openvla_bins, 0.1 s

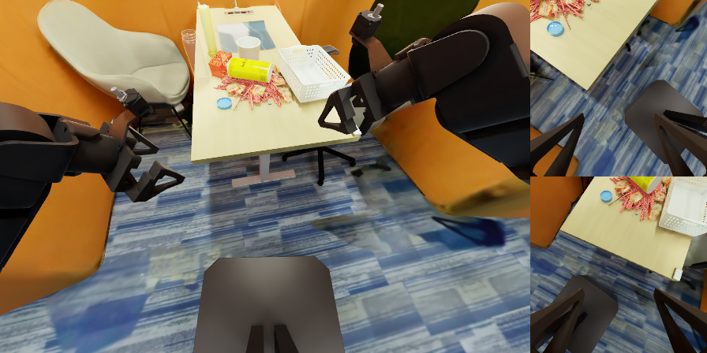R 150 -128 331, -35 2 94, 81 -50 31, 99. L -200 -25 334, 39 7 92, 72 60 -35, 99. Base. Camera 443, 1 -51 -86

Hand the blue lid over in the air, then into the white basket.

128 128 128 128 128 128 252 128 128 128 128 128 128 253 132 127 128
